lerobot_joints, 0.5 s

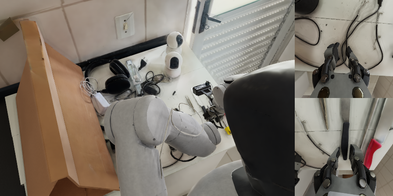R joints 25 -46 -31 -113 39 57 39, 393 -172 16, 18 1 -98, 4 -100 0, 28. L joints 137 97 -137 -112 -128 36 33, 350 5 14, 42 5 -90, 13 -99 0, 22. Camera -1 261 956, 52 -20 -83, -36 -93 0
{"right_j1.pos": 25.4, "right_j2.pos": -46.1, "right_j3.pos": -30.9, "right_j4.pos": -112.7, "right_j5.pos": 39.1, "right_j6.pos": 57.0, "right_j7.pos": 38.9, "right_grip.pos": 23, "left_j1.pos": 137.1, "left_j2.pos": 97.2, "left_j3.pos": -137.1, "left_j4.pos": -112.4, "left_j5.pos": -128.2, "left_j6.pos": 36.1, "left_j7.pos": 32.8, "left_grip.pos": 18}

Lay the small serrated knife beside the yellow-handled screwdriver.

{"right_j1.pos": 42.7, "right_j2.pos": -45.1, "right_j3.pos": -34.5, "right_j4.pos": -115.8, "right_j5.pos": 43.6, "right_j6.pos": 57.2, "right_j7.pos": 46.0, "right_grip.pos": 33, "left_j1.pos": 125.5, "left_j2.pos": 86.8, "left_j3.pos": -139.2, "left_j4.pos": -120.0, "left_j5.pos": -122.7, "left_j6.pos": 40.0, "left_j7.pos": 23.1, "left_grip.pos": 26}
